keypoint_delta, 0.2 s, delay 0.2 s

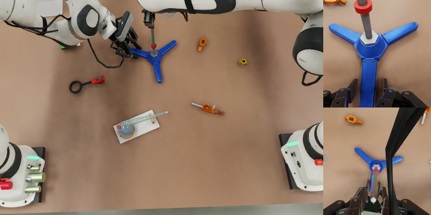R -49 811 621, 0 100 0, -12 0 -99, 32. L -126 1054 646, 56 81 -19, -32 0 -95, 49. Camera 1067, -2 94 34, 100 2 0

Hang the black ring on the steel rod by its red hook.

R500491500500500495501500504 L502497503503500505500499497
